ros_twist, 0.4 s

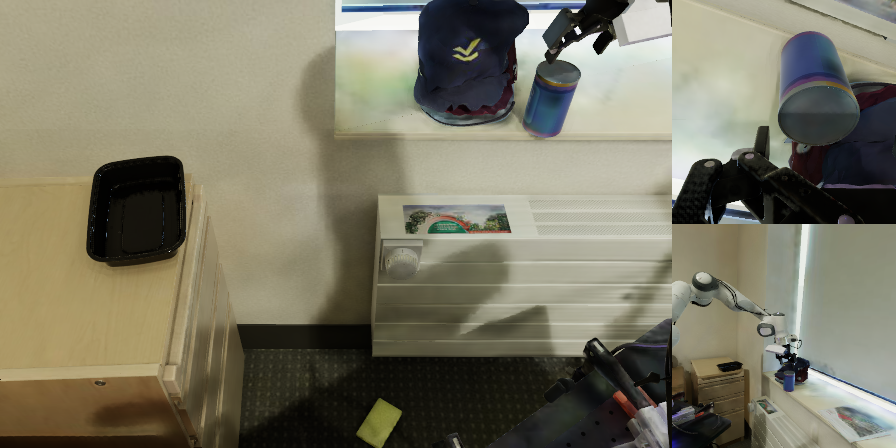R 553 -396 200, 31 -6 -95, 23 97 1, 88. Camera 48 376 741, 56 -35 -75, -53 -85 0

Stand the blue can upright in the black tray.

twist: {linear: {x: 0.000, y: 0.001, z: 0.000}, angular: {x: 0.00, y: 0.00, z: 0.00}}
gripper: {position: 0.088}
